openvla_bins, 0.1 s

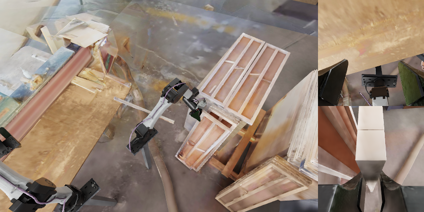R 302 94 1270, 67 74 -4, -64 55 -54, 18. L -653 202 752, -36 14 92, 69 -63 37, 87. Camera 1060, 0 -50 -86

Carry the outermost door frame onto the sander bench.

124 129 124 130 131 130 0 128 128 128 128 128 128 255
